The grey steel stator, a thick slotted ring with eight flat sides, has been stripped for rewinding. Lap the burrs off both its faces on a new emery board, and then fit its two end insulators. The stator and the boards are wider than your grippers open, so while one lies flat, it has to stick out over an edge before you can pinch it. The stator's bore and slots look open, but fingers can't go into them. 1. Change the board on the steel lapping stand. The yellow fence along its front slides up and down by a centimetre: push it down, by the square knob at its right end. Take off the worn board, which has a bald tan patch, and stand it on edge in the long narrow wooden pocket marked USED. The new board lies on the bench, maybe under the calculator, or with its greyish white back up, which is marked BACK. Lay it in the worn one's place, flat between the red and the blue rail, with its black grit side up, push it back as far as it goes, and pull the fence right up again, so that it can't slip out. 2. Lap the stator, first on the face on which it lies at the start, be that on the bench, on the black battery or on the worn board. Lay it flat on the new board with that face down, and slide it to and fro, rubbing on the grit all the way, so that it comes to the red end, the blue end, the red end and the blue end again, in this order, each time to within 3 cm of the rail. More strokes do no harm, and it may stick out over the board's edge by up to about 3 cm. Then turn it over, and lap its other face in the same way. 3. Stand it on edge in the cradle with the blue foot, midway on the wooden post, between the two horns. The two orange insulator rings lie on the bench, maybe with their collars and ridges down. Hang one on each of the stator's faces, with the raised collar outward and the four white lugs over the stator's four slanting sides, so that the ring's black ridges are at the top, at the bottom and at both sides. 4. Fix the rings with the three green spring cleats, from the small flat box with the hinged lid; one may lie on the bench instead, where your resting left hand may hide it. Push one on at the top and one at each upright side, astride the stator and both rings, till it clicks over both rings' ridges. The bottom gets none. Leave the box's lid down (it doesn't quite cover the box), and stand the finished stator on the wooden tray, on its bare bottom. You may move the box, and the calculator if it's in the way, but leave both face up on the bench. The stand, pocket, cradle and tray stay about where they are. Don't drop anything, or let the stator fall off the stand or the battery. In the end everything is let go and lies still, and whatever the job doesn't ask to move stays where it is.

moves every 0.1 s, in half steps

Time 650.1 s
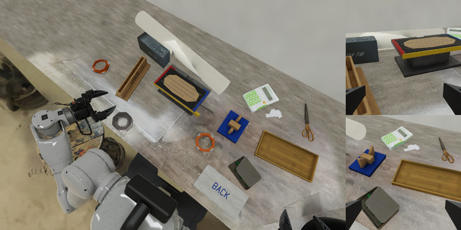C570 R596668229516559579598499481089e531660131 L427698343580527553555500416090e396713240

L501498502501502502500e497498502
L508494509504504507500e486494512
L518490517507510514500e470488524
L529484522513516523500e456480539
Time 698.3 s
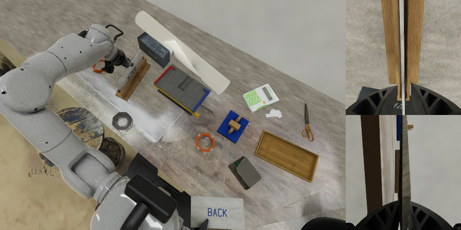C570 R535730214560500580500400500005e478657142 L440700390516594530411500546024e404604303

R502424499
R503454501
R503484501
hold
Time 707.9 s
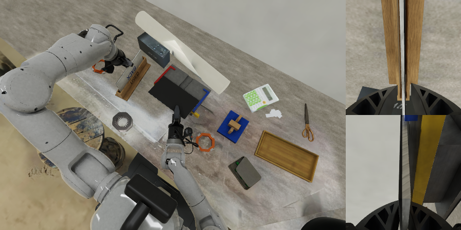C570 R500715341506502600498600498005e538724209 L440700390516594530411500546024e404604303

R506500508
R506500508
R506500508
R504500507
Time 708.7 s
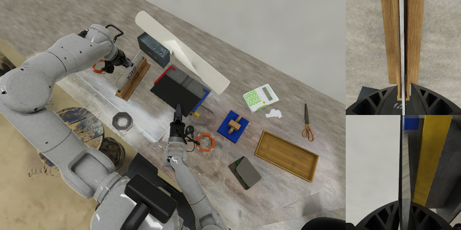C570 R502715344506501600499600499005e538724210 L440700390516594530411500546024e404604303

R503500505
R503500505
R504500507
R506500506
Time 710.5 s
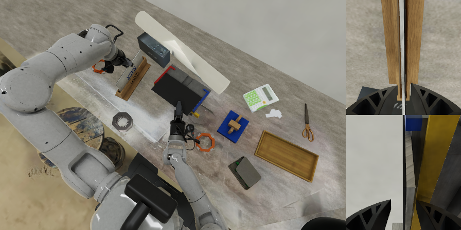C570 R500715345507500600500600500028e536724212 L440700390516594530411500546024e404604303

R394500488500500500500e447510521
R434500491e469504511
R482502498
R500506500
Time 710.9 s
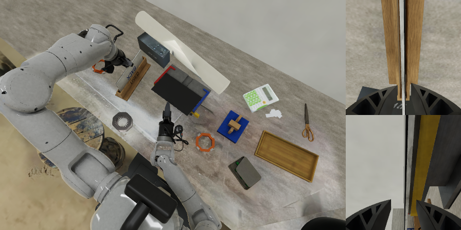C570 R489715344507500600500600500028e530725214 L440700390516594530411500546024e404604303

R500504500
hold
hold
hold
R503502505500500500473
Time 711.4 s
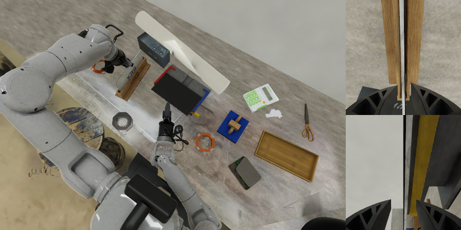C570 R489715344507500600500600500022e530725215 L440700390516594530411500546024e404604303

R507502510500500500473
R513500516499500498485
R514500517
R512500514
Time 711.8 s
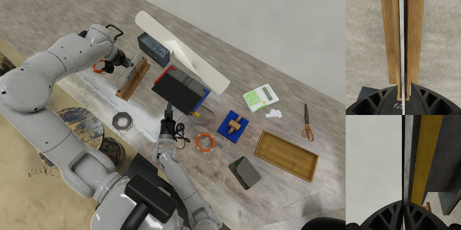C570 R491715347507500600500600500000e531724216 L440700390516594530411500546024e404604303

R510500512
R510498512
R513500513
R508500509
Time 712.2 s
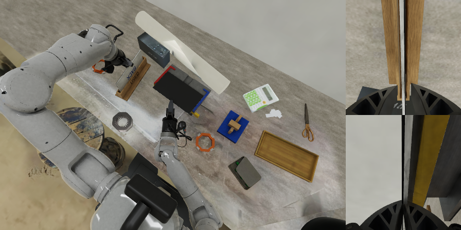C570 R493715349507500600500600500000e531724217 L440700390516594530411500546024e404604303

R508500509
R507498510
R508498509
R508498509
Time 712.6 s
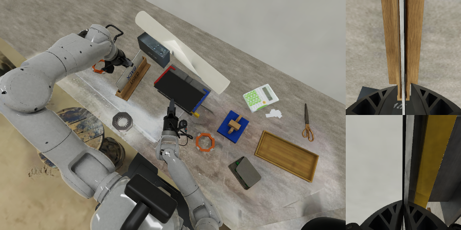C570 R494715351507500600500600500000e532724218 L440700390516594530411500546024e404604303

R506500506
R504498507
R504498507
R506498506
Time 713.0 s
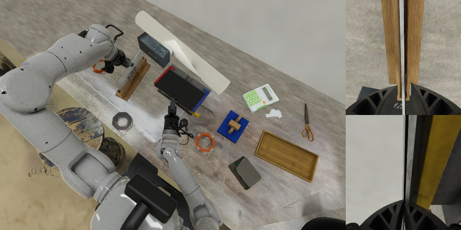C570 R495715352507500600500600500000e532723219 L440700390516594530411500546024e404604303

R506498506
R504498507
R503500505
R502500503
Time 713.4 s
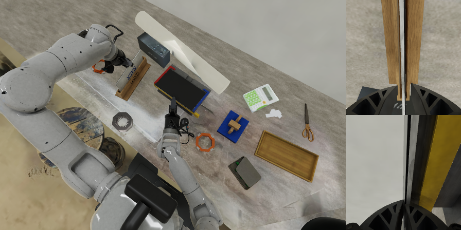C570 R496715353507500600500600500000e532723220 L440700390516594530411500546024e404604303

R505500504
R506498506
R506498506
R503500505
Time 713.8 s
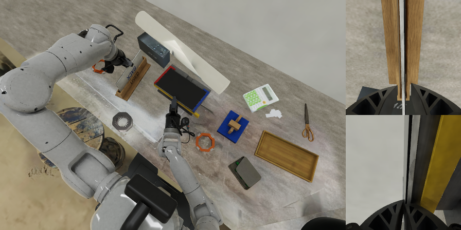C570 R497714354507500600500600500000e532723220 L440700390516594530411500546024e404604303

R503500505
R503500505
R506498506
R505500504
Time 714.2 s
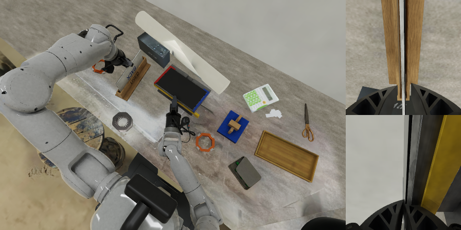C570 R497714355507500600500600500000e532723221 L440700390516594530411500546024e404604303

R504500502
R504500502
R504500502
R504500502
R504500502
R504500502
R506500501
R506500501
R502470496
R497440492
R497448492
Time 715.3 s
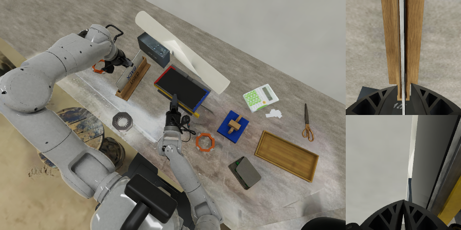C570 R497708354507501600500600499000e533722222 L440700390516594530411500546024e404604303

R495480496
hold
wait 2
R499466498500500500530
R499430498500500500530
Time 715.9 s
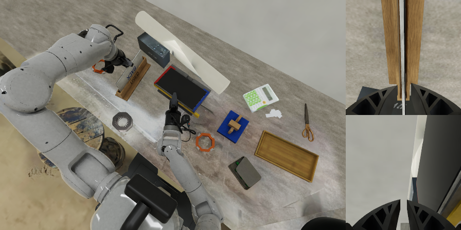C570 R497704354507502600500600498017e534722223 L440700390516594530411500546024e404604303

R499440498503500501522
R497474499503500501505
hold
hold
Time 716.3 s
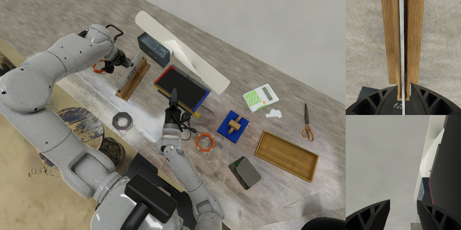C570 R497698354507500600500600500030e535721225 L440700390516594530411500546024e404604303

R497492502505498497500e503498501
R489472505512492485500e514492507
R477448508521484470500e533484517
R464428507532478455500e550472525
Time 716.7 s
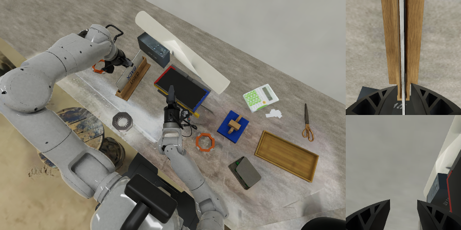C570 R493689355498488599515598513030e540718228 L440700390516594530411500546024e404604303

R448422501538470441500e563462530
R431432490540462430500e573450534
R424448479542458422500e580436534
R423482467538454415500e582424534
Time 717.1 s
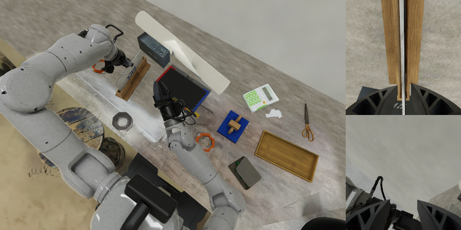C570 R476676351458470586550571550030e554707234 L440700390516594530411500546024e404604303

R438522460531450410500e584412529
R469558456523452408500e581402521
R511590459512456406500e577396511
R555606464500462406500e570390501
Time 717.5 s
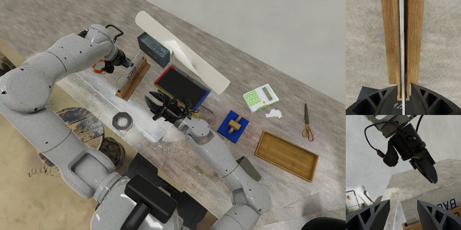C570 R471689341420503559558523578030e569688238 L440700390516594530411500546024e404604303

R604606469489472411500e562390493
R640592470482482418500e553392482
R666570472476490427500e544398476
R675546471475500437500e535406470
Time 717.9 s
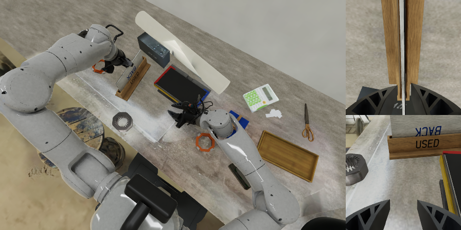C570 R494706334426550545553504584030e579668236 L440700390516594530411500546024e404604303

R670522471475508447500e528418467
R652506469475512459500e520432468
R627492474480514470500e515446471
R594490479486512478500e509462477
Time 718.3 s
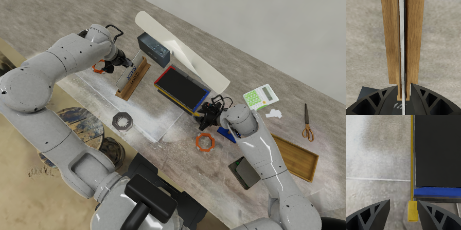C570 R527708327450578537560500580030e583654230 L440700390516594530411500546024e404604303

R555492485492508488500e505478485
R522496493e503492493
R508500497
R501502497
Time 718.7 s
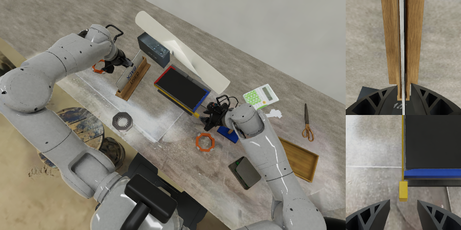C570 R532708326454581537562500578030e584652229 L440700390516594530411500546024e404604303

hold
hold
R488524510e494510513
R464566529e485532539
R452578529e479540545
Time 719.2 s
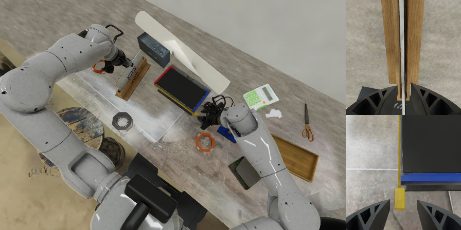C570 R529713329454581538563499578030e583654231 L440700390516594530411500546024e404604303

R470546513e488524525
R493510504
hold
hold
hold
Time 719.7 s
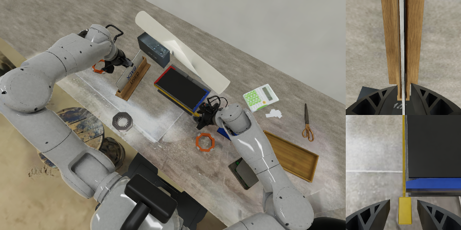C570 R525719331454581536562500578030e581657234 L440700390516594530411500546024e404604303

R500500500500500500470
R498500501500500500470
R498500501500500500483
R497500499500500500489
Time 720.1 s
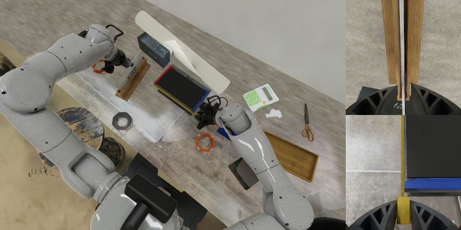C570 R526719331454581537562500578012e581657234 L440700390516594530411500546024e404604303

R497500499500500500489
R497500499500500500489
R497496499
R497494499
R497490499
R497488499
R497486499
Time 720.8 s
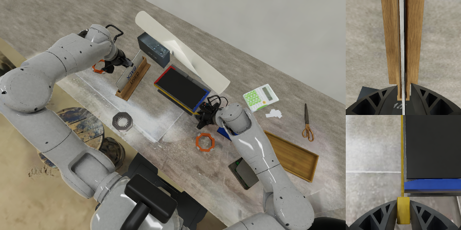C570 R526718331454581537563500578012e581657234 L440700390516594530411500546024e404604303

R497486499
R497484499
R497484499e500480500
R497488499e500482500
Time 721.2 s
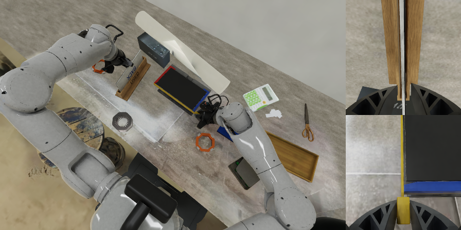C570 R526716331454581537563500578012e581655234 L440700390516594530411500546024e404604303

R499494498
R497494499
R497494499
R497494499
R497494499
R497494499
R497494499
R497494499500498500519
R499494498500498500519
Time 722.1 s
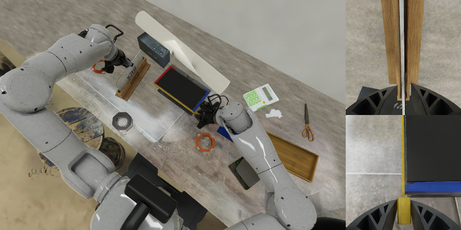C570 R526715331454581536562500578021e581654234 L440700390516594530411500546024e404604303

R500496500500500500515
hold
R516472487
R531444475
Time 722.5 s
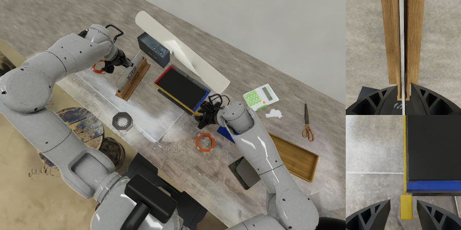C570 R526714330454581536562500578029e582653234 L440700390516594530411500546024e404604303

R525456483
R508486494
R499502496
hold
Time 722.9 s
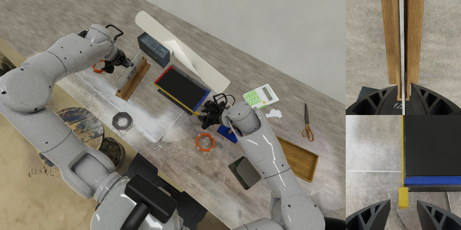C570 R529708328454581537562500578029e583650230 L440700390516594530411500546024e404604303

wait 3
R511498495e503498493
R541484485501500502500e511494473
R581466473504500502500e520486446
R619454455506500501500e524482420
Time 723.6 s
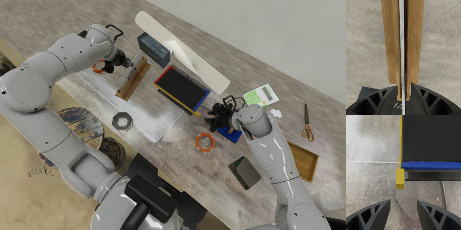C570 R539704323452580536561500580029e585648223 L440700390516594530411500546024e404604303

R643446430506500498500e523482401
R652444404e518486385
R650448382502500499500e510492381
R640458367e502498384
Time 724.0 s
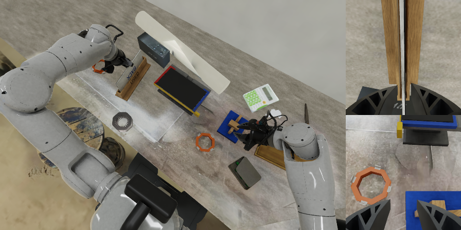C570 R568693301452580536558498581029e588646202 L440700390516594530411500546024e404604303

R620470363499500498500e493506392
R596480370496500498500e488510410
R568488395494502499500e489510433
R540492438e492508459
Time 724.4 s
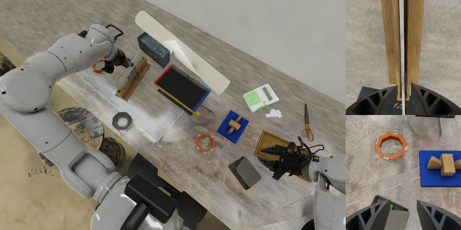C570 R585690278453582533558500582029e587647185 L440700390516594530411500546024e404604303

R518496476e497504485
R507498496
hold
hold
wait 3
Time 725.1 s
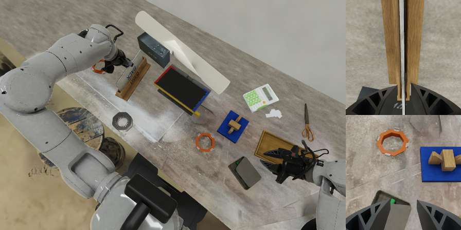C570 R586690276453582534558500581029e586648183 L440700390516594530411500546024e404603303

L500464500500500500533
L500430500500500500533
L501406509504500499520
L503406508e532462469
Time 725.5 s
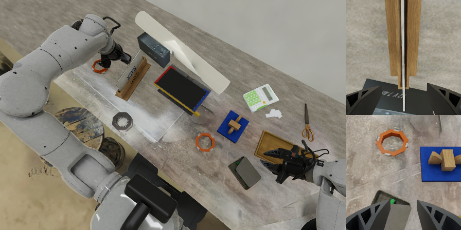C570 R586689276453582534558500581029e586648183 L440688390516594529411501546056e405601299

L503440505e530472480
L494476506
L496500501
hold
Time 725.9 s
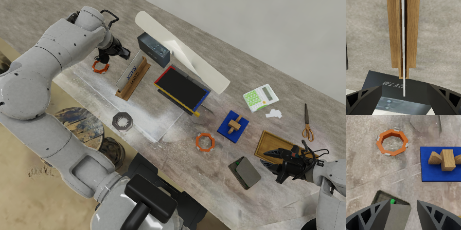C570 R586689276453582534558500581029e586648183 L440682391516594530411500546056e409597297

L504514488497502502500e506498501
L516550458488508508500e522494505
L528600415478514514500e546488508
L528636371468516521500e565488512
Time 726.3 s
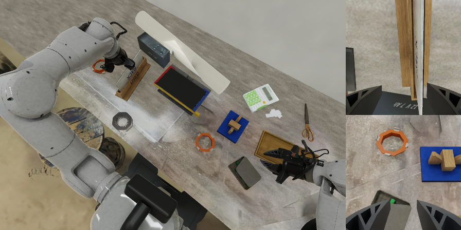C570 R586689276453582534558500581029e586648183 L444695379512597520415500552057e414596298

L511650339463518527500e576490514
L492644325461516528500e580494516
L476622326462512525500e576498514
L468588353469508523500e564502510
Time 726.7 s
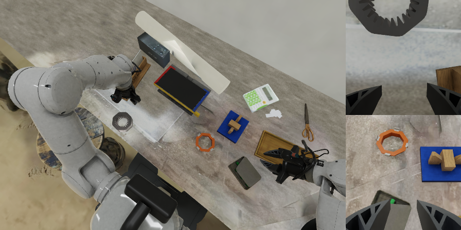C570 R586689276453582534558500581029e586648183 L443721346496600495420500561056e428595301

L474552402481504515500e542502506
L485522459493502507500e518502502
L494504492
hold
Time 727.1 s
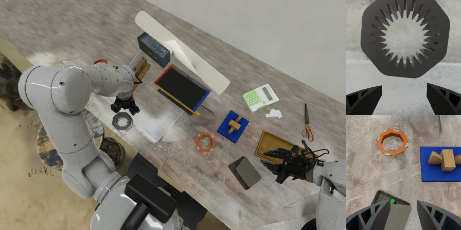C570 R586689276453582534558500581029e586648183 L441726338491599489421500562057e433595301

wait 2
L497508499
L497516499
L498524497
L498528497
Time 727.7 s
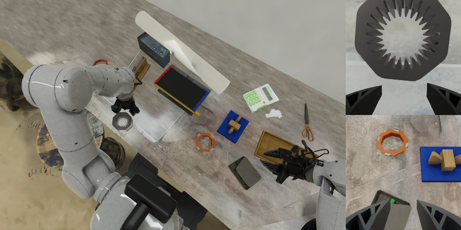C570 R586689276453582534558500581029e586648183 L441729338491599490421499562056e433596303

L496526493
L493522490
L490512485
L487506480
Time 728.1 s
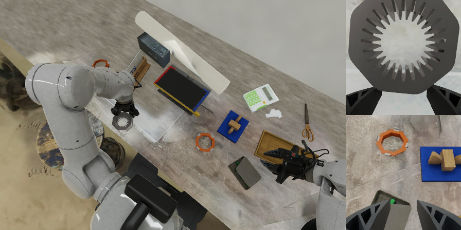C570 R586689276453582534558500581029e586648183 L440732336491599489421500562056e433598305

L485502481
L485500481
L488500486
L490500488
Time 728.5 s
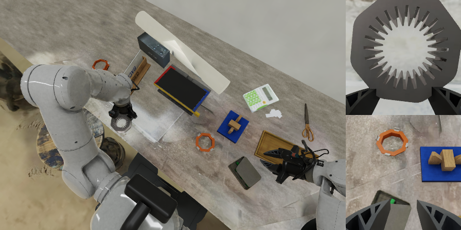C570 R586689276453582534558500581029e586648183 L437732333491599490421500562057e432597303

L488500486
L486500483
L487500484
L491500487
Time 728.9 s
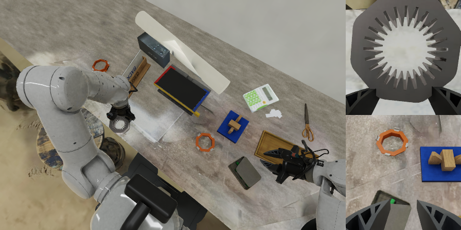C570 R586689276453582534558500581029e586648183 L435732331491599490421500562057e431596302

L491502487
L492502488
L491500487
L491500487
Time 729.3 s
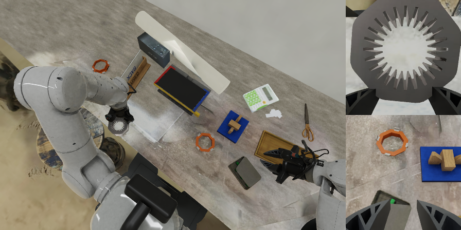C570 R586689276453582534558500581029e586648183 L434732329491599490421499562058e430595302

L491500489
L492500491
L494500492
L494502492
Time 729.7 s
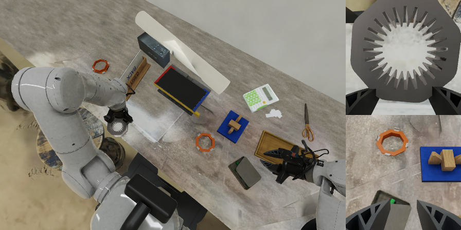C570 R586689276453582534558500581029e586648183 L433732328491599490421499562058e429595301

L493502490
L492502488
L492500488
L493500490
